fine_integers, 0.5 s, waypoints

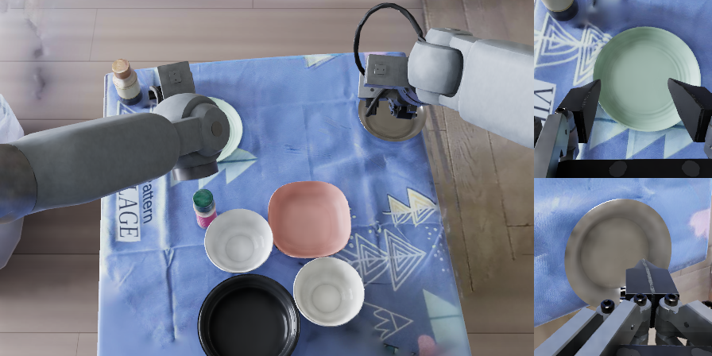R 704 -223 80, 42 0 -91, 89 -17 41, 0. L 672 132 103, 55 6 -83, 14 -99 2, 58. Camera 111 45 1035, 43 -3 -90, -8 -100 0
70360,-22276,8031,21637,18212,4797,0,67213,13198,10306,-29730,-2121,-9092,5801

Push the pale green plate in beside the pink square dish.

70343,-22149,8067,21625,18235,4803,0,76105,14783,8424,-28521,-5213,-10294,5818
